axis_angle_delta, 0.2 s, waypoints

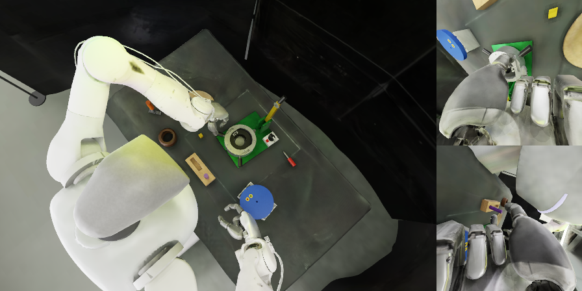R 203 -184 149, -43 74 -51, -84 -13 52, 32, tips -50 -75 199, -47 -115 198, -27 -77 97, -7 -79 92, 11 -87 82. L 418 92 131, -22 -17 -96, 89 37 -26, 26, tips -47 76 195, -48 112 195, -27 78 99, -5 79 94, 13 85 84. Camera 222 -158 1119, 14 19 -97, 75 -66 -2

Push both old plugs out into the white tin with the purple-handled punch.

right position: 0.3 6.4 1.0; rotation: -0.12 -0.69 0.72 41.1; gripper: 3.4; thumb: 0.0 0.0 0.0; index: 0.0 0.0 0.0
left position: 0.0 0.1 0.0; rotation: 0.23 -0.87 0.43 0.1; gripper: 2.6; index: 0.0 0.0 0.0
